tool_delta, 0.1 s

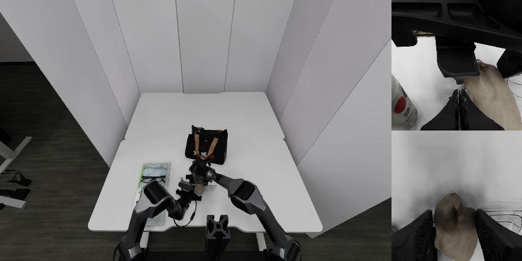R 4 940 481, 5 99 16, 98 -2 -18, 52. L -33 957 457, 33 51 79, 94 -8 -34, 0. Camera 973, -1 72 69, 100 2 0

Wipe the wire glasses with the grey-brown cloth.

R495495500501499500489 L481498499501493502500
